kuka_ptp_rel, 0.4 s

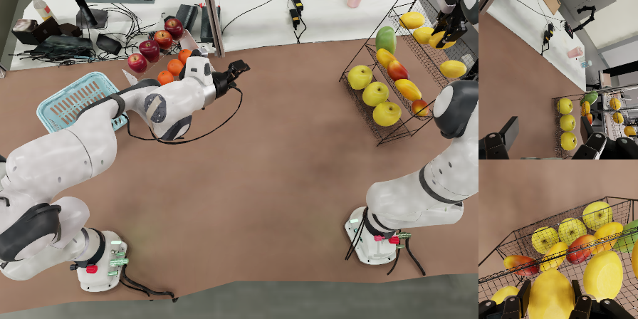R joints -14 6 -10 -87 1 90 -107, 534 -756 444, -4 0 -100, 99 -11 -4, 51. L joints -133 14 80 -123 2 186 -86, 437 -64 456, 63 -62 -48, 7 -57 82, 78. Camera -160 -21 1158, 40 -2 -92, -9 -100 -2

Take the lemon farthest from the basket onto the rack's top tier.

R: PTP_REL {A1 0.00, A2 -0.38, A3 0.13, A4 -0.55, A5 -0.23, A6 0.57, A7 0.42}
R: GRIP(10.4)
L: GRIP(78.1)
